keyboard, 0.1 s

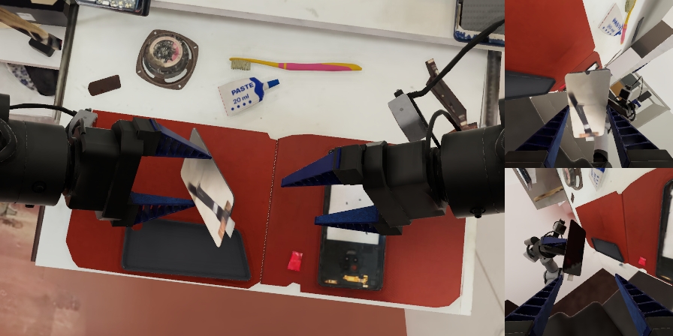R 61 815 96, -88 47 -2, 44 82 -36, 92. L -68 847 126, 88 48 1, 32 -59 74, 67. Camera 962, 0 99 16, 100 0 0

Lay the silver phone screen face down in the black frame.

R> a10 r3 k1 j6 x1 L> d7 r7 s2 i4 e1 l6 x6
